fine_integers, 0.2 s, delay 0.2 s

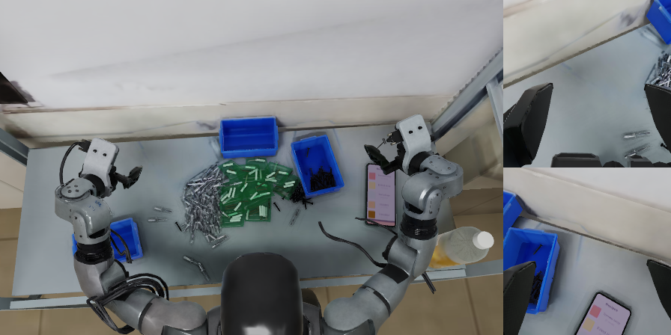R 374 -268 197, 71 32 -63, 39 -92 -3, 82. L 341 293 170, 67 -28 -68, -41 -91 -2, 71. Camera 51 25 989, 32 -1 -95, -2 -100 0
37377,-26829,19679,-26217,-5227,-12369,8180,34118,29253,16989,26927,-5859,11729,7096

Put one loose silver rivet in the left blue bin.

37377,-26829,19680,-26217,-5227,-12369,8180,29558,26995,12243,26050,-12920,7729,4819
